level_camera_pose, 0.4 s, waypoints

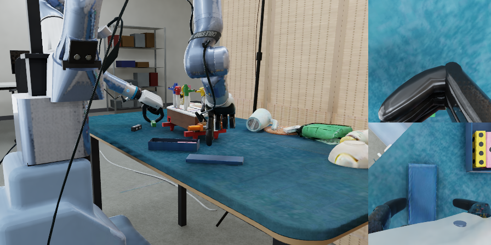R 74 209 871, -30 95 5, 17 1 98, 65, tips -9 84 129, -23 136 146, -25 79 89, -39 79 74, -58 82 68. L -140 252 1401, 1 100 0, 98 -1 21, 17, tips 2 98 117, 24 113 142, 24 77 86, 39 75 74, 56 75 66. Camera 266, 0 18 98, 100 0 0
R519552468470595505517501598065t500500500i500500500m500500500r500500500l500500500 L465563600501600500598499521017t500500500i500500500m500500500r500500500l500500500

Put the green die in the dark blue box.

R522557464474597504518501598075i500501500 L465563600501600499598499521000
